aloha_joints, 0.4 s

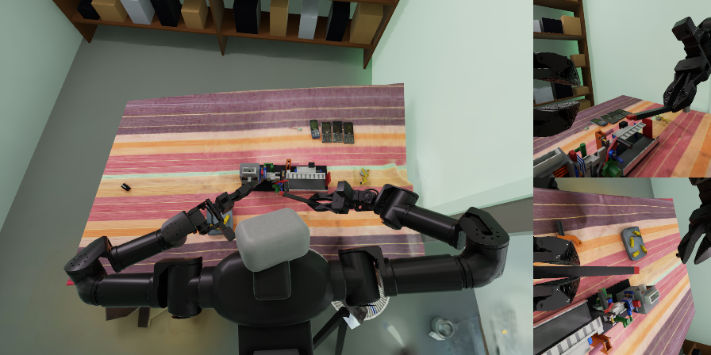R joints 4 -107 35 -134 -61 -4 23, 278 -179 220, 17 75 -64, 94 -32 -12, 16. L joints -9 84 -48 -146 -40 11 2, 342 50 306, 54 -80 -26, -10 24 -97, 23. Camera 66 0 1286, 30 0 -96, -5 -100 -2
[-0.160, 1.460, -0.835, -2.553, -0.706, 0.183, 0.026, 0.25, 0.063, -1.872, 0.606, -2.334, -1.058, -0.074, 0.409, 0.17]

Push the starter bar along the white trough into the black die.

[-0.160, 1.460, -0.835, -2.553, -0.706, 0.183, 0.026, 0.26, 0.067, -1.809, 0.515, -2.364, -1.097, 0.028, 0.394, 0.00]
